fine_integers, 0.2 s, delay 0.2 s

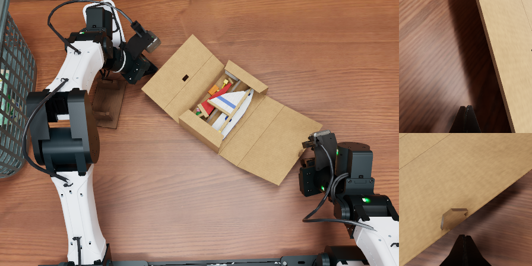R 236 -218 57, 55 21 -81, 23 -97 -10, 0. L 509 145 34, 20 -62 -76, -78 -57 26, 0. Camera 31 32 901, 32 -1 -95, -3 -100 0
23650,-21805,5689,-28264,-2858,-8947,0,50862,14546,3376,23189,-10478,6290,0

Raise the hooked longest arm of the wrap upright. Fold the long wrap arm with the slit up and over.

23821,-22323,5412,-28547,-2597,-9003,0,51217,14269,3944,23057,-10608,6512,0
